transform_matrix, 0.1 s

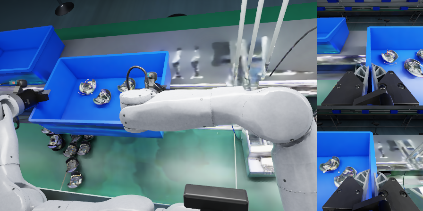R 443 185 385, 76 -5 -65, -6 -100 1, 5. L 424 665 388, 77 0 -64, 1 -100 0, 5. Camera 7 0 987, 49 26 -83, 14 -97 -22
right matrix: 0.647 -0.058 0.760 0.443 -0.029 -0.998 -0.052 0.185 0.762 0.011 -0.648 0.385; gripper: 0.005
left matrix: 0.641 0.006 0.768 0.424 0.005 -1.000 0.003 0.665 0.768 0.002 -0.641 0.388; gripper: 0.005

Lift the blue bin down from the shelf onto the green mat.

right matrix: 0.644 -0.059 0.763 0.431 -0.033 -0.998 -0.049 0.187 0.764 0.006 -0.645 0.387; gripper: 0.000
left matrix: 0.636 0.004 0.771 0.410 0.004 -1.000 0.001 0.664 0.771 0.003 -0.636 0.390; gripper: 0.000
